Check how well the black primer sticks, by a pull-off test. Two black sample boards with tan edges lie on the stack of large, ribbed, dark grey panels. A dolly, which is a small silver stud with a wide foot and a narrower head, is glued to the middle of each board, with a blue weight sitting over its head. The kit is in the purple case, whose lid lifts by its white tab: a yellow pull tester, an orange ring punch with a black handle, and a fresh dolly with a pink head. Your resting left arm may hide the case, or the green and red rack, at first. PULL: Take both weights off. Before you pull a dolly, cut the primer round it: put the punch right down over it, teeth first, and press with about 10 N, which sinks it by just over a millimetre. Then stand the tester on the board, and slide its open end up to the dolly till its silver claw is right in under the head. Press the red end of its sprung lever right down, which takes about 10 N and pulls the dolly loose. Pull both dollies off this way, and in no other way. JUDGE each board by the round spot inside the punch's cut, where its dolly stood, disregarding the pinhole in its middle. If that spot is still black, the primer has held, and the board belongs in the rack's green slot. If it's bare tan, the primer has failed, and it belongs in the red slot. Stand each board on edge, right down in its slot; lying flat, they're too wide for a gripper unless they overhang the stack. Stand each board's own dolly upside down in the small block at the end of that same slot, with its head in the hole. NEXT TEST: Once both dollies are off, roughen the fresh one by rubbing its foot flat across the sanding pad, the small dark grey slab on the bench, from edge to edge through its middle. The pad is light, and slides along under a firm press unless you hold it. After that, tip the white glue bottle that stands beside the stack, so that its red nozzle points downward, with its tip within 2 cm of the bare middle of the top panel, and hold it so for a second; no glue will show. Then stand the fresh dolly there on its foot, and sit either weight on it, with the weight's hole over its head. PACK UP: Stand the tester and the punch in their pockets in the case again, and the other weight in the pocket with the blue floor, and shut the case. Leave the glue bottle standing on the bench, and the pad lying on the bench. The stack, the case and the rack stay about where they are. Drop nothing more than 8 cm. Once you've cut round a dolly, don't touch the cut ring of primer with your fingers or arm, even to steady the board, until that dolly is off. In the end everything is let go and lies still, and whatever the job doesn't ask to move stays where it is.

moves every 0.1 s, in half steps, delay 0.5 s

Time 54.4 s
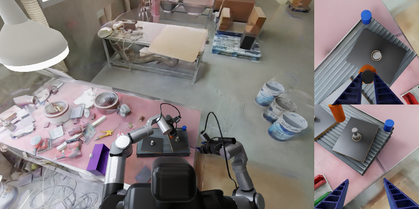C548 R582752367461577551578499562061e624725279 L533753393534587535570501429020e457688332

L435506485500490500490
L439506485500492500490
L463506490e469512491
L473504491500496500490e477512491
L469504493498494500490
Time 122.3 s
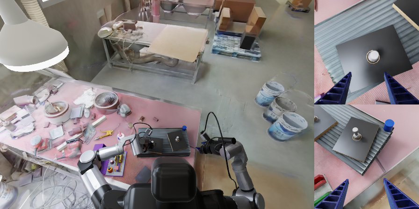C548 R582752367461577551578499562062e624725279 L493769379525584548588501452059e417706318

L545498513500508500500
L545500513500508500500
L561498515500512500500
L571496516500514500500
L543498513500508500500
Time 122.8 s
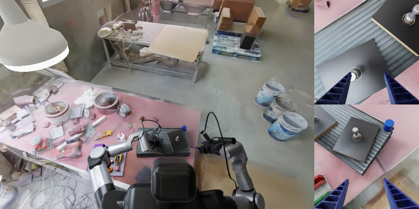C548 R582752367461577551578499562062e624725279 L508768382530584545582501442059e429707325

L545498513500508500500e544508507
L561500515500512500500
L569496514498512500500
L543496513500508500500
L537496512500506500500
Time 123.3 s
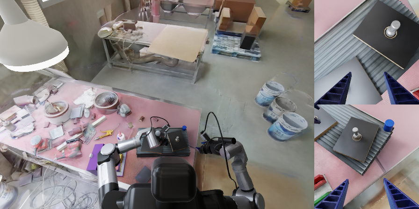C548 R582752367461577551578499562062e624725279 L522768386534584542576501435059e442707329

L535500510500506500500
L537496508500506498500
L527498507500506500500
L523496507
L517496506500504500500
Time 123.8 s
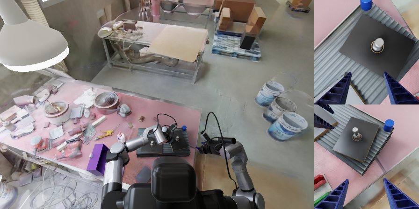C548 R582752367461577551578499562062e624725279 L535768389537585538570501428059e453708330

L518498504
L516498504
L518496502500504500500
L518496504
L512496503
